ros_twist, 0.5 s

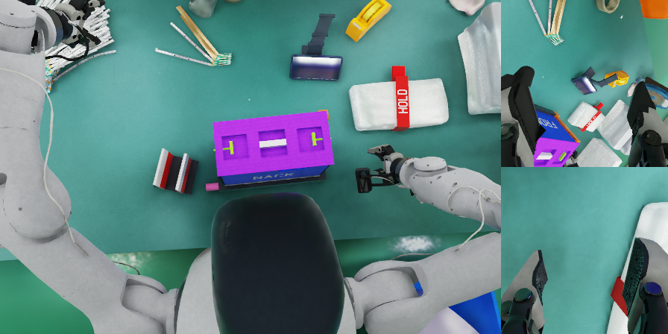R 341 -376 70, 38 26 -89, 89 16 43, 65. L 641 337 434, 53 -31 -79, 65 -45 62, 70. Camera 147 17 1279, 16 -1 -99, -6 -100 0

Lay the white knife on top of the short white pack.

right_twist: {linear: {x: -0.077, y: 0.088, z: -0.011}, angular: {x: 0.00, y: 0.29, z: 0.09}}
right_gripper: {position: 0.048}
left_twist: {linear: {x: 0.000, y: 0.000, z: 0.000}, angular: {x: 0.00, y: 0.00, z: 0.00}}
left_gripper: {position: 0.070}
